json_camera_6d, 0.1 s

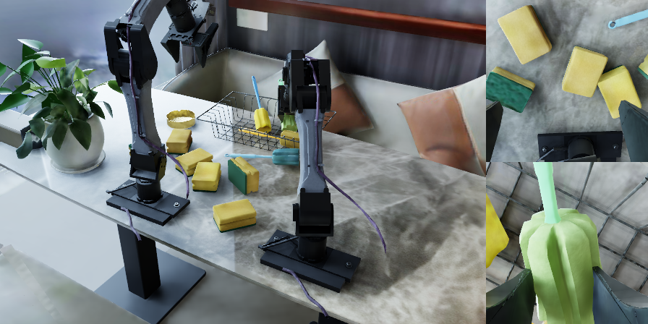R 147 -139 1564, -6 32 94, 100 6 4, 37. L -148 -289 1345, 25 56 79, 86 24 -45, 87. Camera 757, 0 -85 -52
{"right": {"position": [0.147, -0.139, 1.564], "rotation": [0.047, -0.944, 0.326, 0.997, 0.064, 0.041], "gripper": 0.037}, "left": {"position": [-0.148, -0.289, 1.345], "rotation": [0.442, -0.789, 0.426, 0.862, 0.241, -0.447], "gripper": 0.087}}

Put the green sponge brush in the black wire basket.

{"right": {"position": [0.144, -0.132, 1.569], "rotation": [0.038, -0.946, 0.323, 0.998, 0.052, 0.034], "gripper": 0.022}, "left": {"position": [-0.148, -0.289, 1.345], "rotation": [0.442, -0.790, 0.425, 0.862, 0.241, -0.447], "gripper": 0.087}}
